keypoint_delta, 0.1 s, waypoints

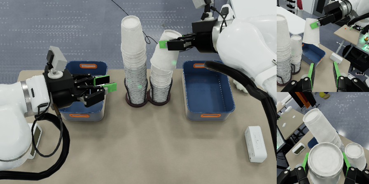R 83 620 597, -77 48 42, 62 41 67, 68. L -92 603 427, 87 26 42, 49 -33 -81, 44. Camera 1058, -1 83 55, 100 2 0

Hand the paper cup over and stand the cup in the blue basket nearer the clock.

R489513475498466520485512470 L500500500503498496498502503
